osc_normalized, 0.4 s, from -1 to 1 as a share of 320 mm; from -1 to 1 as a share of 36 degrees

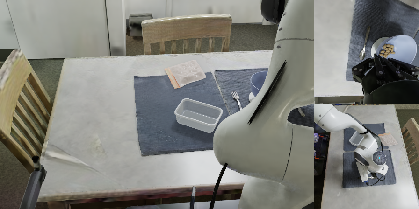R 603 -301 84, -6 16 -99, -27 95 17, 5. Camera -404 261 837, 77 -6 -64, -8 -100 0

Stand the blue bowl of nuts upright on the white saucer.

[0.001, -0.002, -0.003, -0.010, -0.007, -0.014, 1.00]
